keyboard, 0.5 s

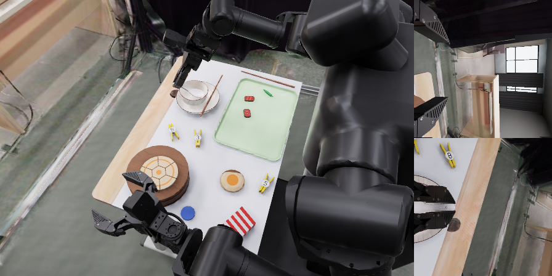R -120 805 829, -45 89 2, 3 0 100, 16. L -259 678 311, -83 28 49, 51 0 86, 108. Camera 909, 0 82 58, 100 0 0

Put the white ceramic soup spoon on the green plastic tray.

R> d81 r39 s17 i3 q11 l7 x16
